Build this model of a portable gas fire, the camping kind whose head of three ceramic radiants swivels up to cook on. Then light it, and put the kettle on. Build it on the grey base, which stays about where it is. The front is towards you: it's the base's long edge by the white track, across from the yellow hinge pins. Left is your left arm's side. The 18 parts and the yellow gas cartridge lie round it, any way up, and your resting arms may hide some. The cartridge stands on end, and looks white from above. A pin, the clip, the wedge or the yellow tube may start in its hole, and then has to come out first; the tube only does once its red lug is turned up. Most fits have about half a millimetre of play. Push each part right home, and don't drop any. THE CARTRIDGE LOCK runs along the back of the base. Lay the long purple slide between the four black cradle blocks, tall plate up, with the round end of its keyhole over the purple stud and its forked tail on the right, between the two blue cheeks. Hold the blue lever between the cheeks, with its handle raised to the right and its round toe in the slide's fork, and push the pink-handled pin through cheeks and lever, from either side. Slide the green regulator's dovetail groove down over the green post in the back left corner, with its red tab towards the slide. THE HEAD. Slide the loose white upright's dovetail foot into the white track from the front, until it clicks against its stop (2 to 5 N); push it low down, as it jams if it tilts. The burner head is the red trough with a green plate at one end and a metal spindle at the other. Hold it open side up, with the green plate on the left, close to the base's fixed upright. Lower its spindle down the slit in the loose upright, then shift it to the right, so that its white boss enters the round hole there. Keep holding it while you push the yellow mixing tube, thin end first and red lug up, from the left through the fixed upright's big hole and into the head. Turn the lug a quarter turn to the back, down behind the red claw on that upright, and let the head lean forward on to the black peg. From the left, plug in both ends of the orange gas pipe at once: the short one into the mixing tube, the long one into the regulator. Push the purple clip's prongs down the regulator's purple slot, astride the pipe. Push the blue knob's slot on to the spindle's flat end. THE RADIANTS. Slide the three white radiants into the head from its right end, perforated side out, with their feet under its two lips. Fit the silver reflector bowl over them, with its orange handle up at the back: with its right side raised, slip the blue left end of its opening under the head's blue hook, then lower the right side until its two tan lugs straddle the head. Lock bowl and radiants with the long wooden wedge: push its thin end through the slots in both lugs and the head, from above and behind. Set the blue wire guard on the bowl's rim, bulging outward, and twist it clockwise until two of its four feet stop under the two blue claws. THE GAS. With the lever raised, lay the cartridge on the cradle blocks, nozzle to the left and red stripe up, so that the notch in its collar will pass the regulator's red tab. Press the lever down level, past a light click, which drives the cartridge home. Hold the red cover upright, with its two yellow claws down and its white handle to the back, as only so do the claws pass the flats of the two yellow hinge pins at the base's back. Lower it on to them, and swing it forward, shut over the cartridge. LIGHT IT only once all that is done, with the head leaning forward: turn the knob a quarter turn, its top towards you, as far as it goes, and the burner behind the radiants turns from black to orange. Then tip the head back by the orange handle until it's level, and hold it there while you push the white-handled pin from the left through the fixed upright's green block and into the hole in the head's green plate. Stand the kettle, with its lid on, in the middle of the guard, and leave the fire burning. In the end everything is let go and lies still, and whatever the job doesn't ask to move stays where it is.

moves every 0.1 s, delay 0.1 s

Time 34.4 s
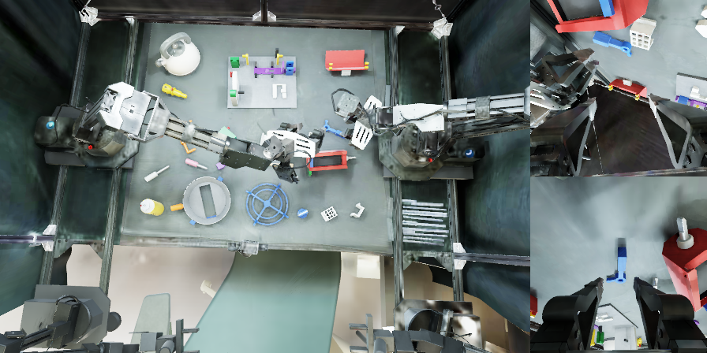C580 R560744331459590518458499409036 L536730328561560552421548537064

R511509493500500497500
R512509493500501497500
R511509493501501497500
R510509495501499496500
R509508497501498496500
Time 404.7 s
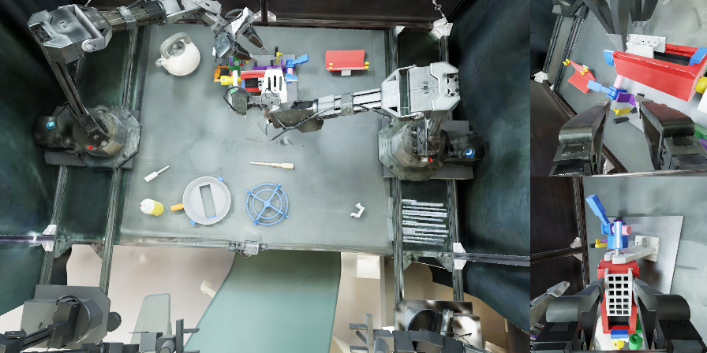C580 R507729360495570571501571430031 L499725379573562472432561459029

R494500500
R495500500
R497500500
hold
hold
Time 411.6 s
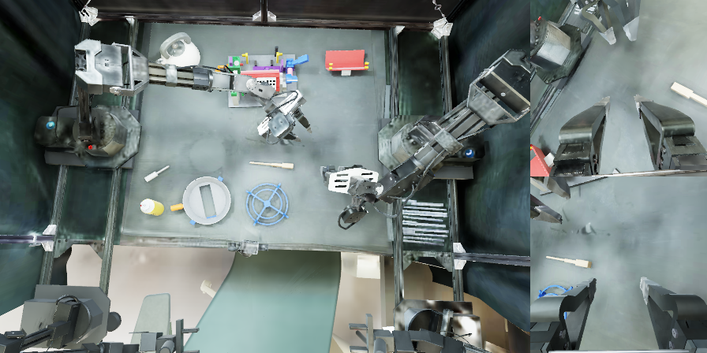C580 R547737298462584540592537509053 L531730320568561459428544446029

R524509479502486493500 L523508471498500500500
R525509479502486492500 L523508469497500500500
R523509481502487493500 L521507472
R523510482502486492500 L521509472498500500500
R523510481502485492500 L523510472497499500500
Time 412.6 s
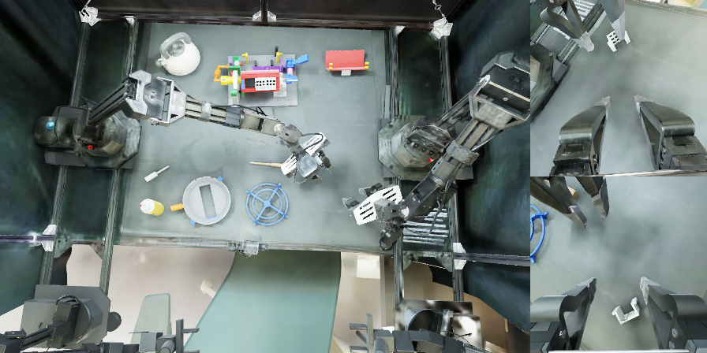C580 R564741278465590526586519547053 L547744294565560453427534441029

R516507484502486493500 L508496495499500499500
R514506486501488494500 L507496498
R514506487501488494500 L505494499
R512506488502487493500 L503492500
R512506488501488494500 L502492500
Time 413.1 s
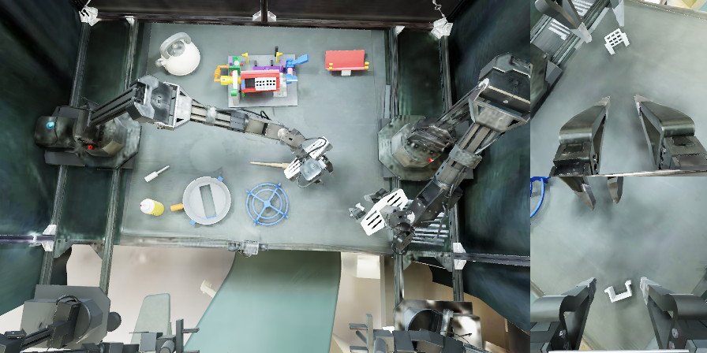C580 R568743272469593521578512561053 L549746292565559452426533441029

R510505492501491495500 L503491500
R509505493501491495500 L503492500
R508505493502489494500 L502493501
R509505492502487494500 L501495501
R508504495501491495500 L501495500
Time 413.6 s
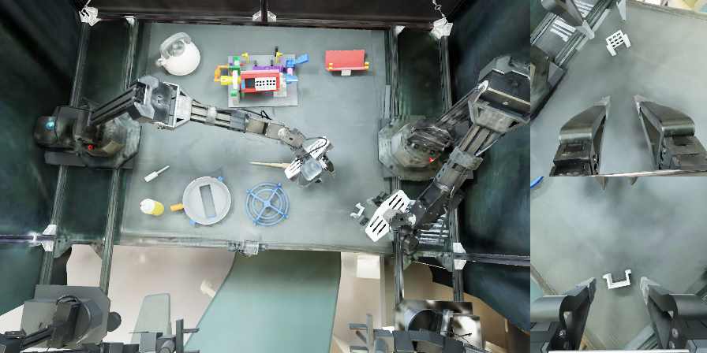C580 R571744269472594518569507572053 L549745292565559452427534441029

R507504495501490495500 L501495500
R507504495501488494500 L500496500
R506504496501489494500 L500497500
R505503497500492495500 L501496500
R503502499500496497500 L500496499
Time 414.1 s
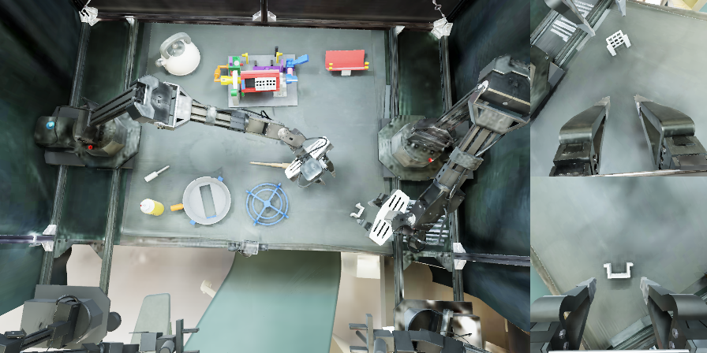C580 R573744267476596515557502582053 L549745292565559452427534441029

R502501500 L500497500
L500497500
hold
hold
hold
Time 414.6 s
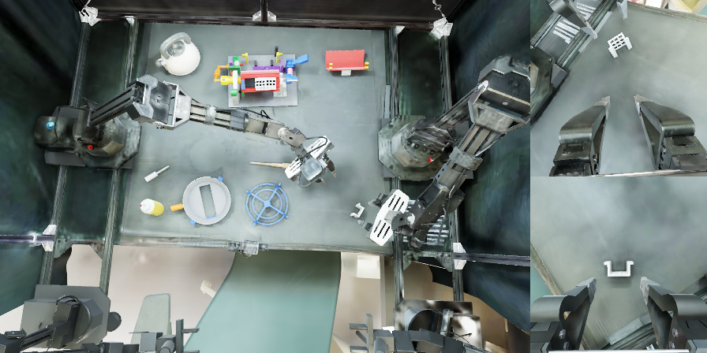C580 R573745267478596514555501583053 L550744292566558452427534441029

hold
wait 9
R499503501
R499505501
R498511502
R498516505502499500500
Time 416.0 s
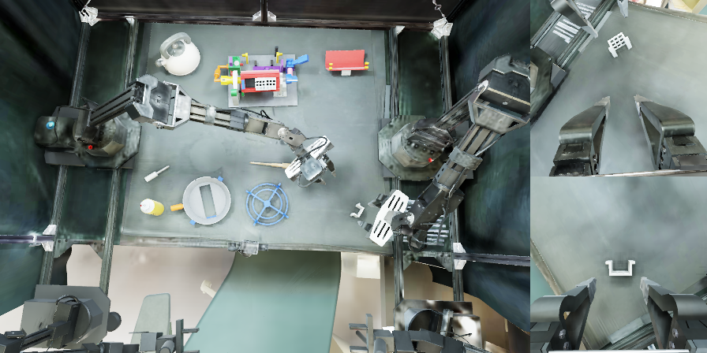C580 R573745266478597513555502584053 L550744292566559453427534441029

R498518506
R498517505
R499515506
R499512505
R499511505502501500494
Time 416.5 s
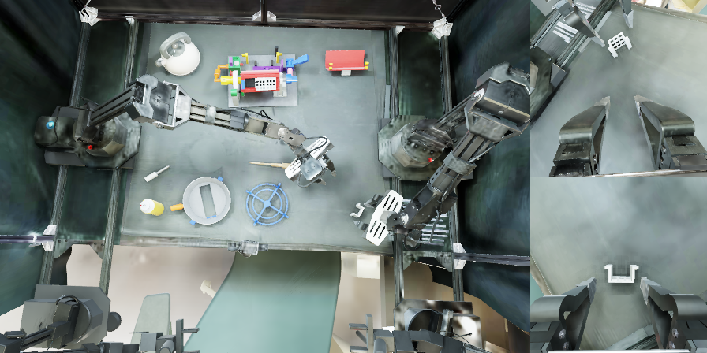C580 R572750266477597513553501585053 L550744292566559453427534441029

R499512505502501499494
R499511505
R500509505
R501507505
R501506505
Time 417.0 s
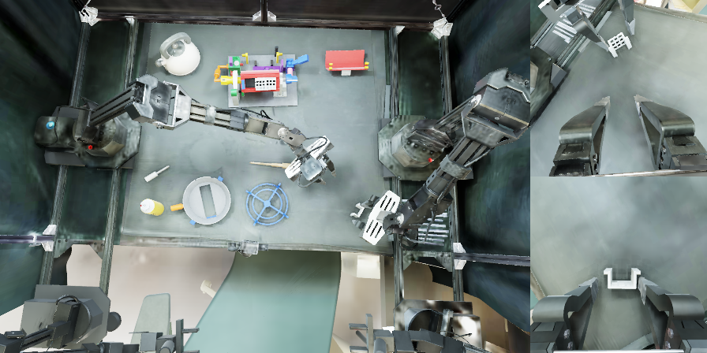C580 R571753267478597513554501584048 L550744292566559453427534441029

R501505505
R501504504
R501504504
R501504504
R501503503
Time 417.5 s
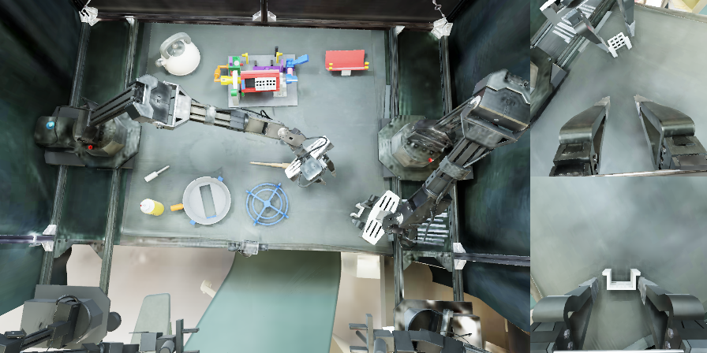C580 R571754267478597514554500584048 L550744292566559453427534441029

R501501502
hold
hold
hold
R500500501500500500460
R500500501500500500460
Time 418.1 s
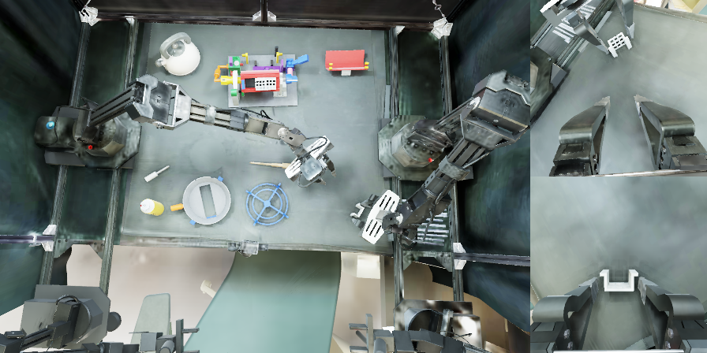C580 R572755268478597515554500584041 L550744292566559453427534441029

R500500500500500501466
R500500500500500501470
R500500500500500500470
R501500499500499500470
hold
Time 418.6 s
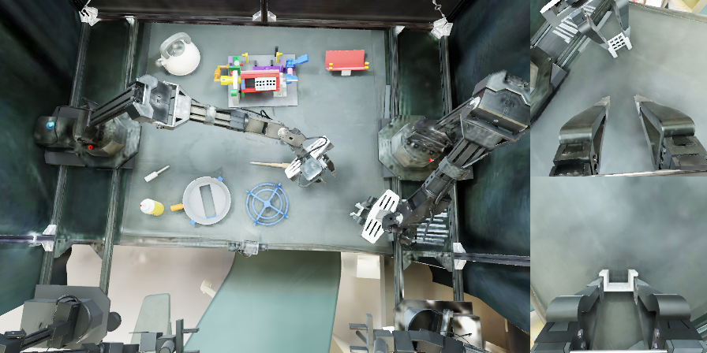C580 R571755268478596515555500584031 L550744292566559453427534441029

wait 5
R500496501498500500490 L498499503501499501500
R500492502497501501490 L495497505503499502500
R498482506493502503490 L489490513507498505500
R496474509490504505490 L484483520510498507500
R493470513488506506490 L480480526512498507500
R491470515487507507490 L478481531513498508500
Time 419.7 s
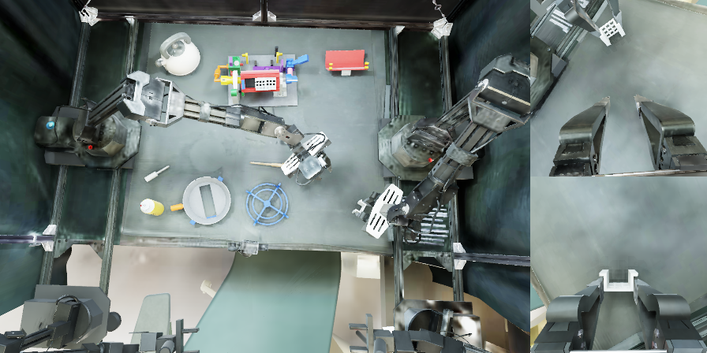C580 R572750270475596509555506583031 L546742295563565458426533441029

R491475514489507506490 L480484533512498507500
R492478515489507506490 L481484537511497507500
R491478516489508506490 L480484539511497507500
R491478516489508506490 L480484539510497506500
R491479517490509506490 L480485539510497506500
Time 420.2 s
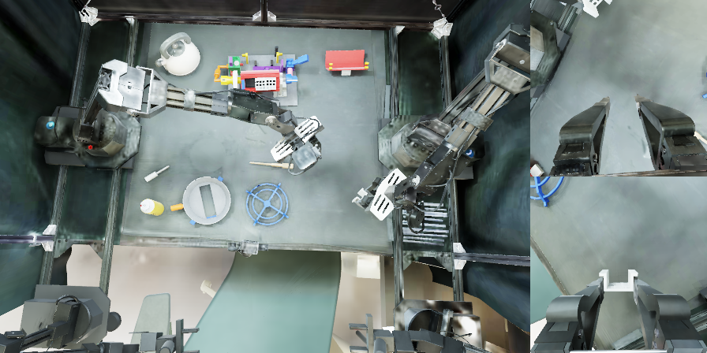C580 R569739277465594494561527575031 L536733308555579472423534446029

R491480517490509507490 L480485540510497507500
R491482517491509507490 L481486538509497507500
R490482517491509507490 L481486540509497506500
R490483518491510506490 L481486540509497506500
R490484518492510506490 L481486540509497506500
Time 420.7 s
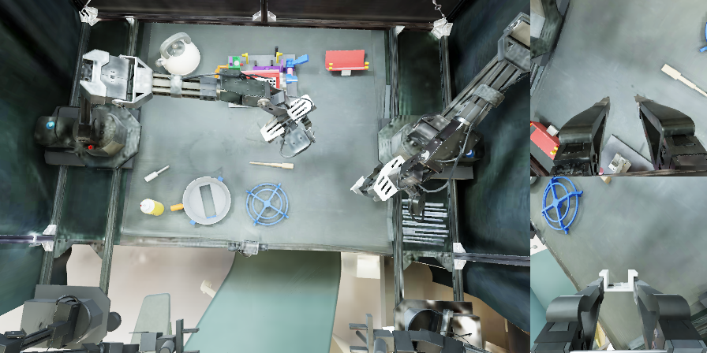C580 R566730284454588486565544562031 L528726322548586485421535449029

R491484518492510506490 L481487540509497507500
R491484518493510507490 L481486541509497507500
R491484518493510506490 L483485539509496506500
R490485518493511506490 L485481540510496505500
R489485520494512507490 L485481540510496505500
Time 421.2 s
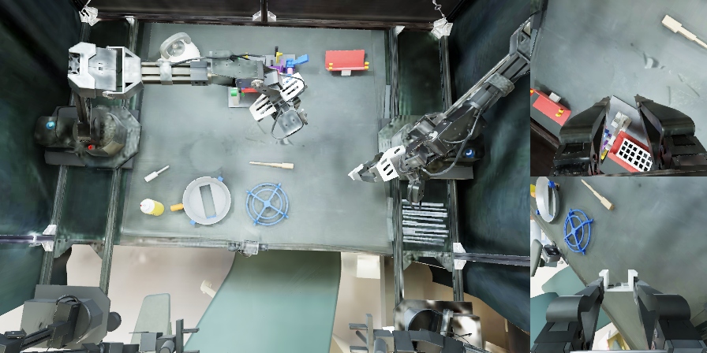C580 R563723292444581483567557547031 L518721337538592498419532452029

R490486519494511506490 L486483539510497505500
R490486518493511507490 L486482539511497505500
R490486519493512508490 L485483541512497507500
R491488515494510508490 L487484537511497506500
R491488516493510510490 L487484537512496507500
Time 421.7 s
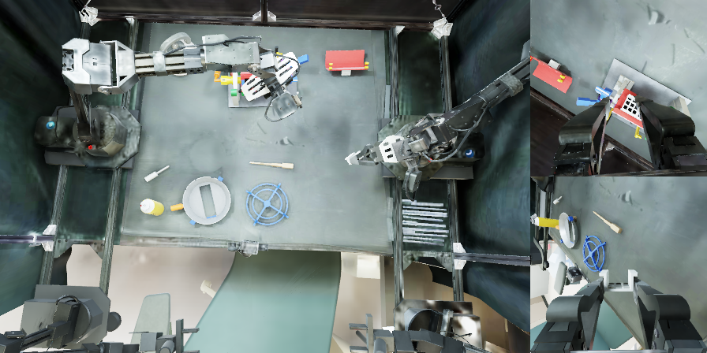C580 R560718300432572486566568531031 L511715351529595513417531454029

R489486518491511512490 L486485537515496509500
R488485522490513514490 L488487533515496510500
R487485523490514515490 L491493527514496510500
R487485524491514515490 L497500517511497508500
R487484524492514515490 L500504511508498506500
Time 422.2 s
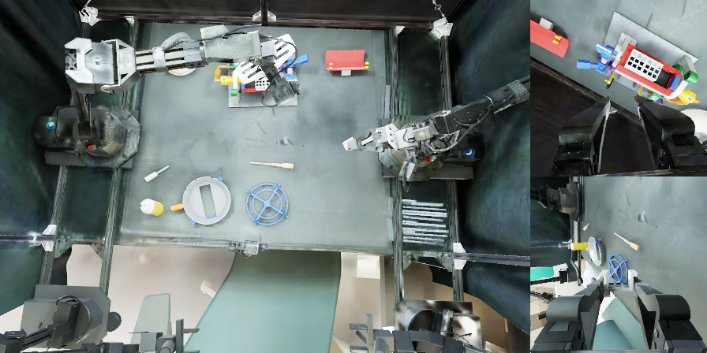C580 R556712308417555490554583512031 L505708364516593532415530456029

R485484528493515514490 L503505505505499503500
R485484528493515513490 L504505503502499502500
R483484533493517512490 L504507503
R482484535494517512490 L503506504
R480487537495516510490 L503506504
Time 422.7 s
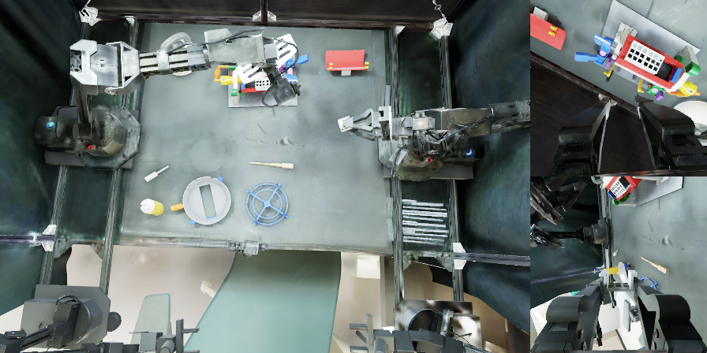C580 R551706319407537503537593495031 L505707365513592537415529457029

R479488538494516509490 L503504503
R484492529494511506490 L502502502
R483492529494510506490
R480492532493509507490
R482491531493508507490
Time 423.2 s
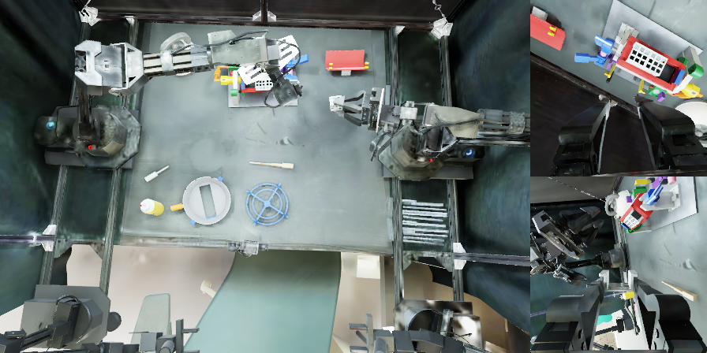C580 R544703333406527521523596482031 L506709366512592537415529457029

R480493532493507507490
R477496533493505507490
R480496527494504506490
R479500528491503507490
R476506528488502508490
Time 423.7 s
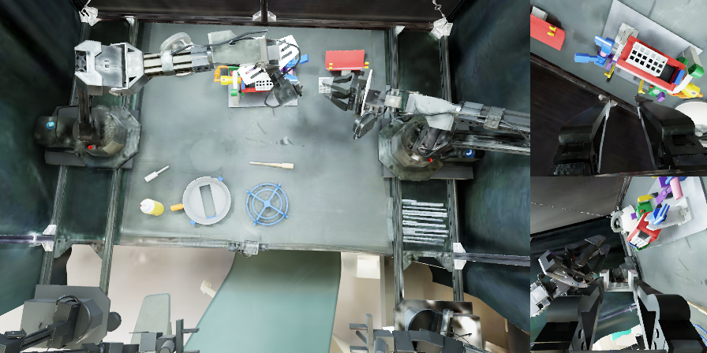C580 R537705345406523527514594470031 L506709366512592537415529457029

R481504525490503507490
R482508523489501507490
R479516521485500507490
R483512521488500506490
R484516517487499506490
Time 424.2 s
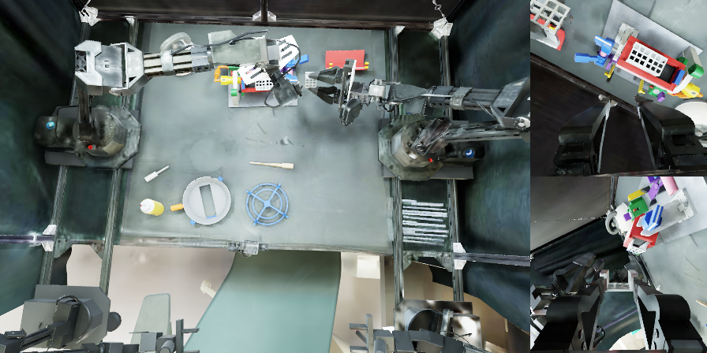C580 R529712353405520523508588453031 L506709366512592537415529457029

R483520515486499506490
R486517513488499505490
R488515511490499505490
R489514509491499505490
R490513509491500504490
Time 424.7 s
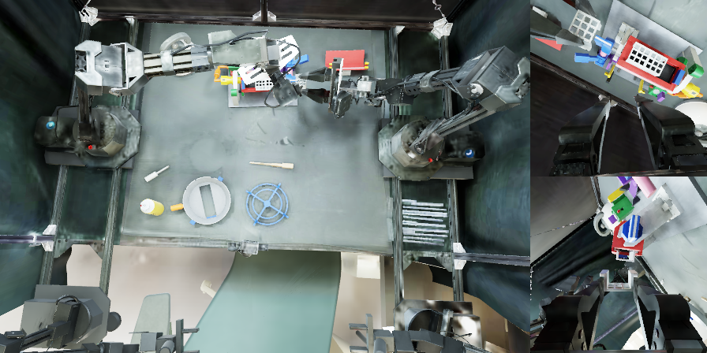C580 R524722356403519516505579439031 L506709366512592537415529457029

R491510508492500504490
R494504508495501503490
R494502507497501503490
R493501507497501502490
R493501507497500502490
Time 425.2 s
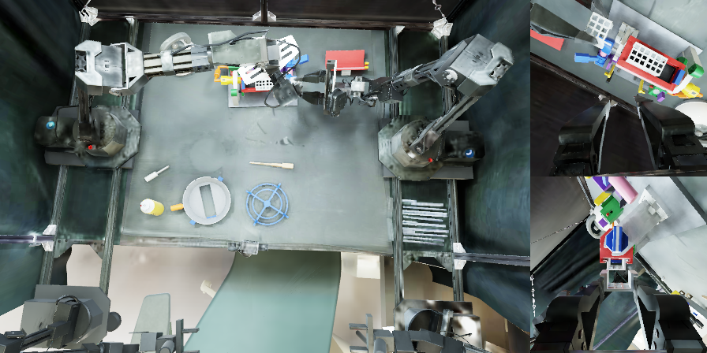C580 R521727357403518513504573432031 L506709366512592537415529457029

R492501506497500503490
R493500505498500503490
R493498505498501503490
R492497505
R493496504
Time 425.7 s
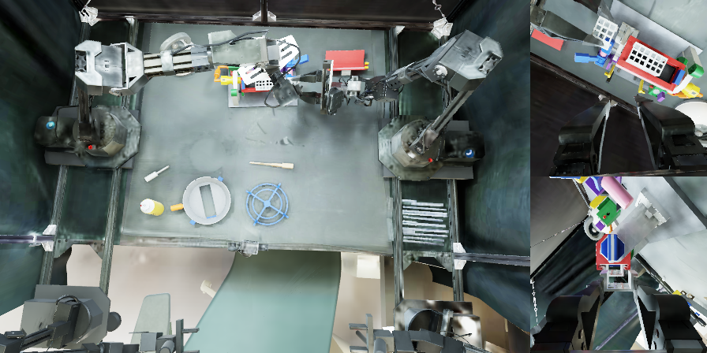C580 R519729358402518513504571430031 L506709366512592537415529457029

R495496503
R497495503
R497495503
R497495503
R497496503
R498496502
R499497501
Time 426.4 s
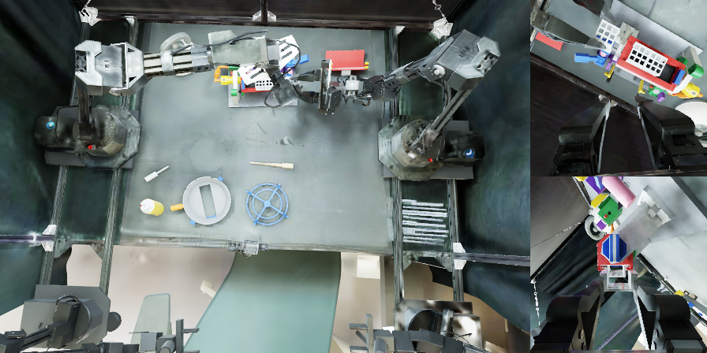C580 R518728358402517513503571430031 L506709366512592537415529457029

R499498501
hold
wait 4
R499500500
R497499500501500499490
R496499501
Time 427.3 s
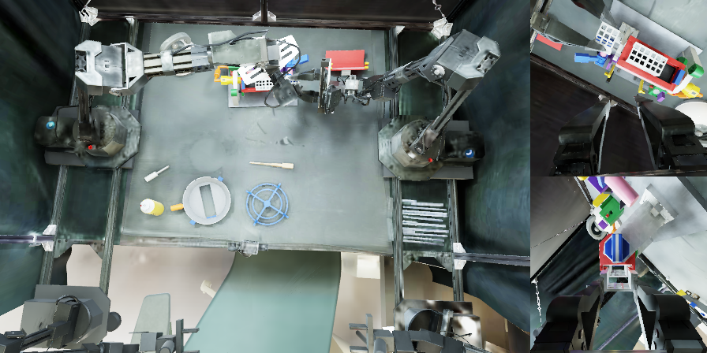C580 R518728359402516513502571429031 L506709366512592537415529457029

R495499500
R495497501
R496498500
R497499501
R498499501
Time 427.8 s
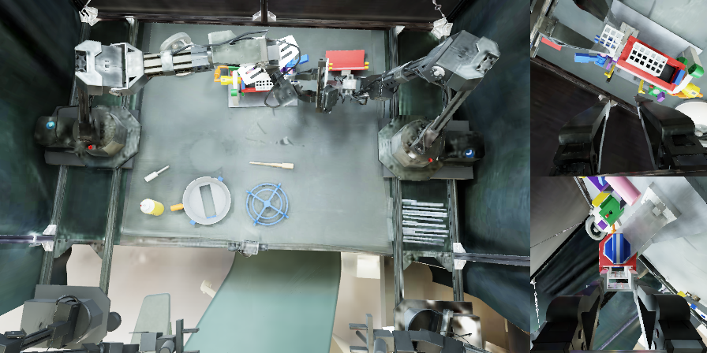C580 R516728359402517513503571430031 L506709366512592537415529457029

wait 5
R499500500
hold
R498501500500499499490
R497501500
R497500500
R497500500
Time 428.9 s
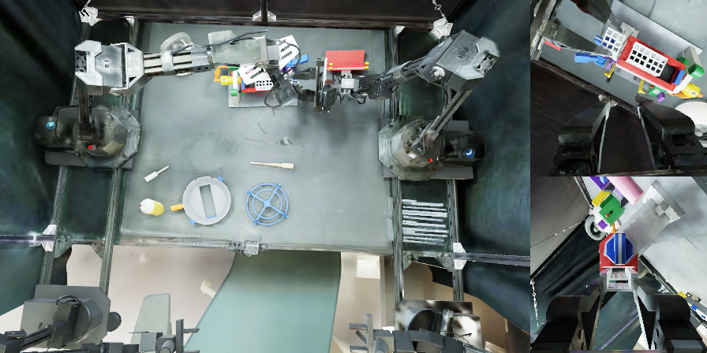C580 R515728359402517513504571430031 L506709366512592537415529457029

R498501499
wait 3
R499501500
hold
R498501499
R498501499
R497501499
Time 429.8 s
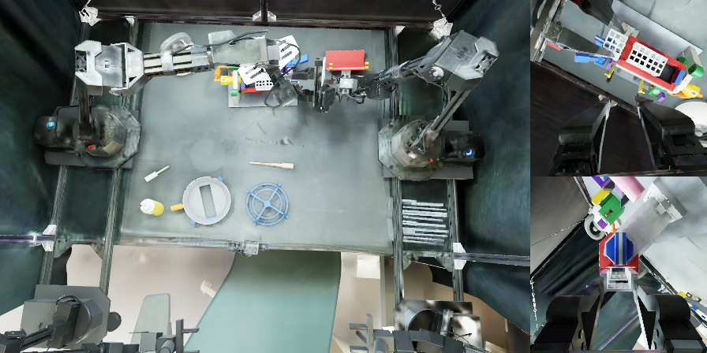C580 R514728359402517512504571430031 L506709366512592537415529457029

R496502500
R495501500
R495501500
R494501499
R493500499500500500490
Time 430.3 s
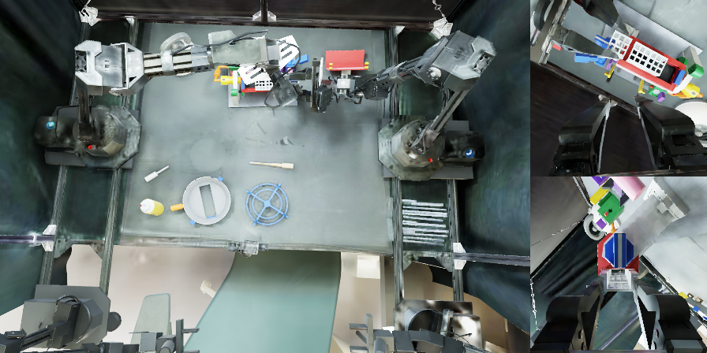C580 R512728359402518512504571430031 L506709366512592537415529457029

R492500499
R491501499
R493500499
R500500500
R500500500
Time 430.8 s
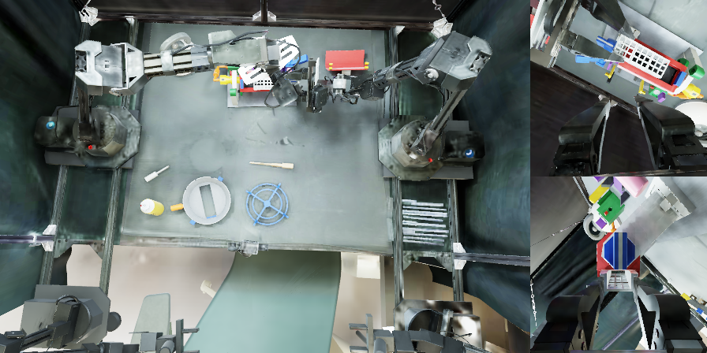C580 R509728359402517513503571430031 L506709366512592537415529457029

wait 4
R499499500
R498498500
R496498500
R494497499
R492497498
R491498498
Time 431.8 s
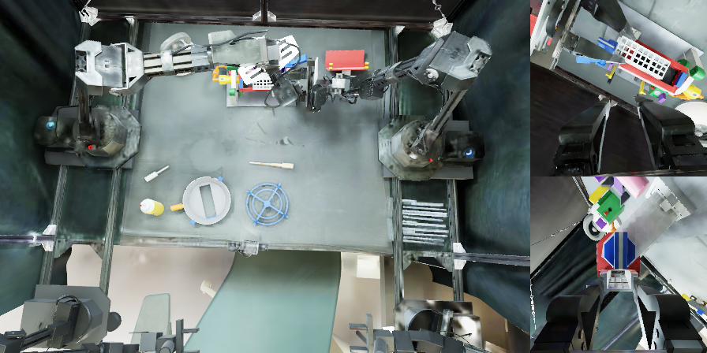C580 R509728360402518513504571430031 L506709366512592537415529457029

R490498497
R490498497
R490498497
R490498497
R490498497
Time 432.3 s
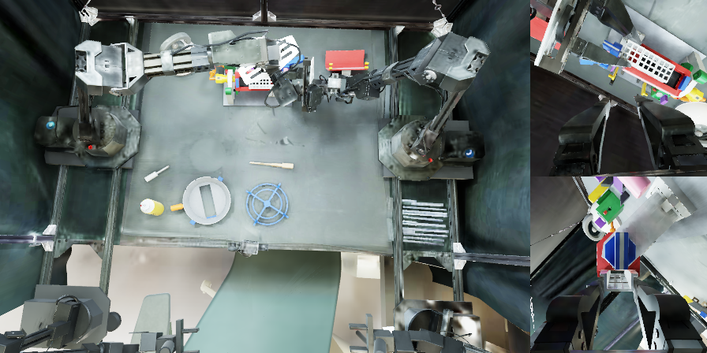C580 R506728360403518513504571430031 L506709366512592537415529457029

R490498496
R491498497
R492499496
R494499497
R496498497
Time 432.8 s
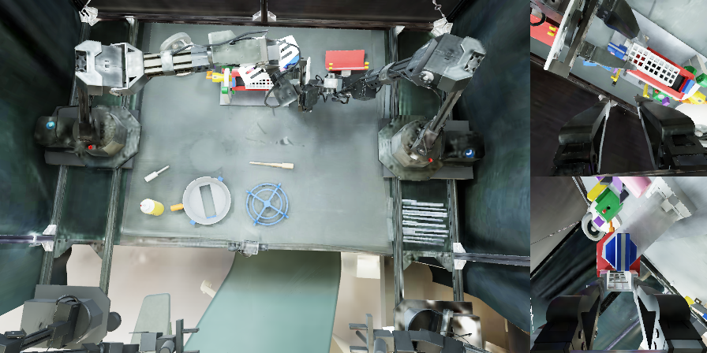C580 R503728360403518513504571430031 L506709366512592537415529457029

R497499497
R497498497
R497498497
R497498497
R497498497
R497498497
R497498497
R497498497
R498498498
R498499498
R499498498501500502490
R499498498
R501498498501500503490
R502498499501501503490
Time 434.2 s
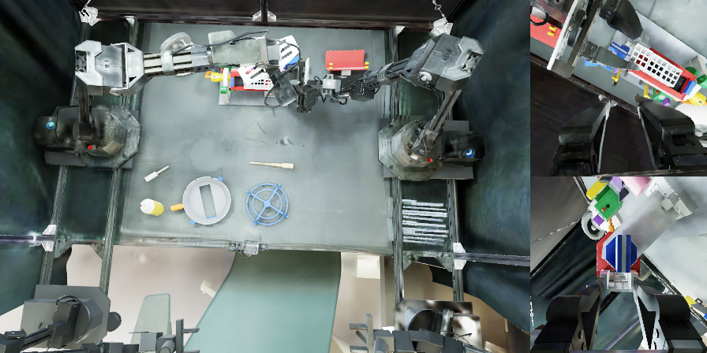C580 R502728359402517513503571430031 L506709366512592537415529457029

R502499499500501503490
R501499500
R499498500
R497498500
R495498500
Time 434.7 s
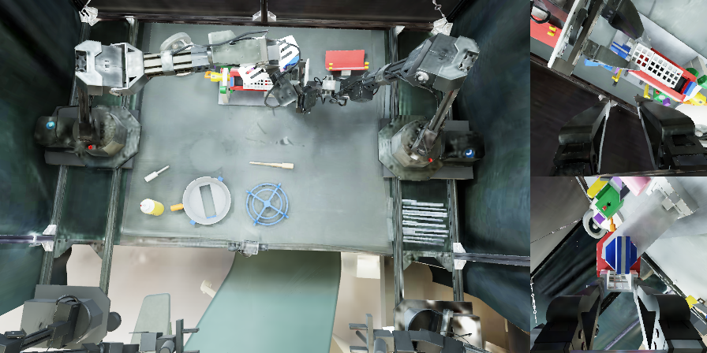C580 R502728359402515514501571430031 L506709366512592537415529457029

R493498499
R491498500
R491498499
R491498500
R491498501
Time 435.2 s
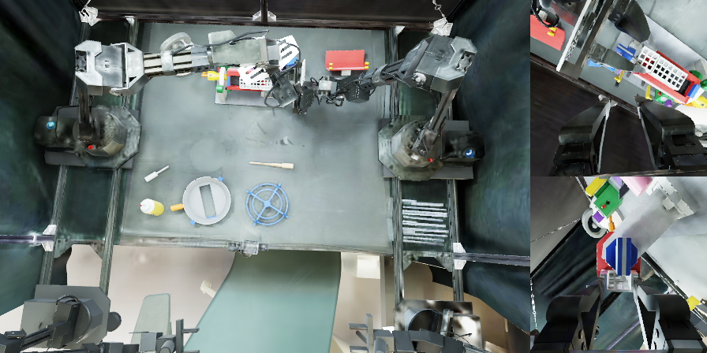C580 R499728359402515514501571430031 L506709366512592537415529457029

R491498500
R491498500
R492497500
R492498500
R494498501
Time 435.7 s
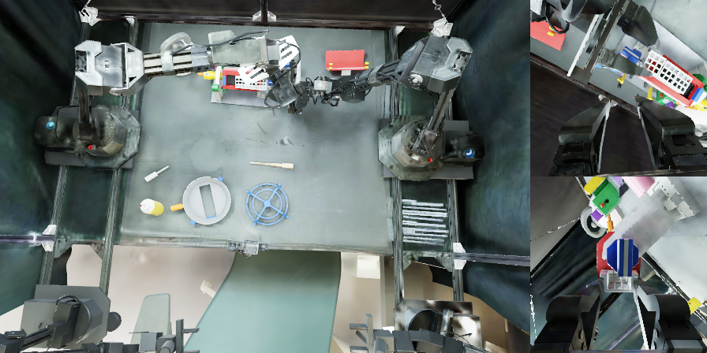C580 R496728359402515514501571430031 L506709366512592537415529457029

R495498501
R497498501
R498497500
R499498500
R499498501
R499498501
R499498501
R499498501
R499498501
hold
R500498501501501501490
R501498502501501502490
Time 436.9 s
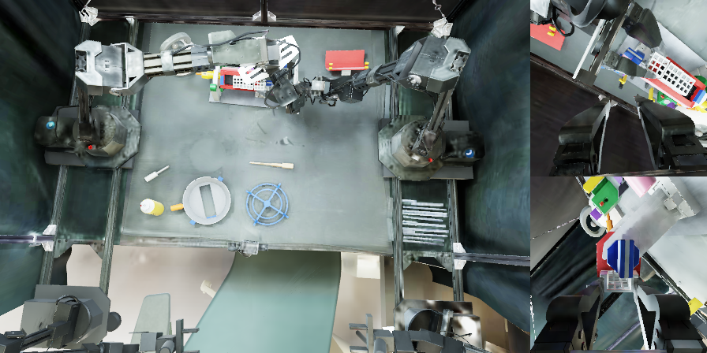C580 R495728359402515514501571430031 L506709366512592537415529457029

R502498502501501503490
R504498503501501504490
R503499502501501504490
R502498503500502503490
R500498504
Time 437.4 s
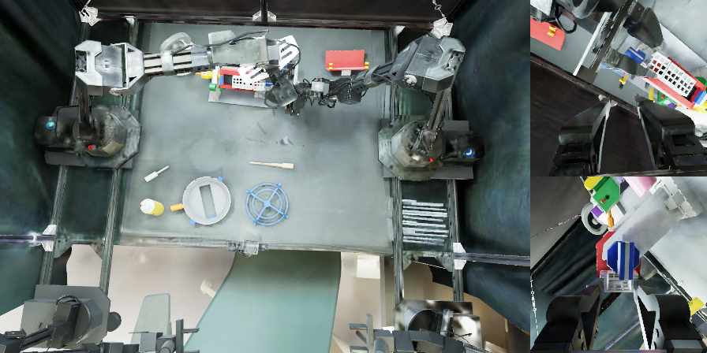C580 R494728358402511514498572431031 L506709366512592537415529457029

R498498504
R495498504
R494498504
R493498504
R492498505
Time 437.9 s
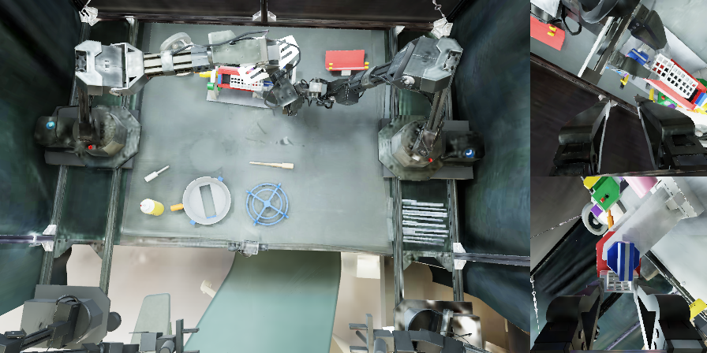C580 R492728359402511515497572431031 L506709366512592537415529457029

R492498504
R492498504
R493498504
R494498503
R495498503
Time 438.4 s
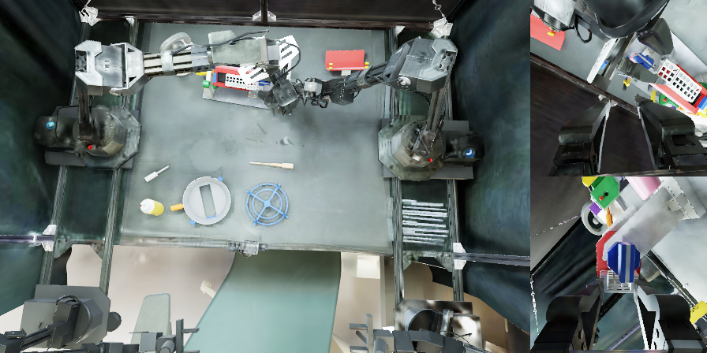C580 R489728359402511515497572431031 L506709366512592537415529457029

R497498503
R498499503
R500498503
R500498502
R501498503
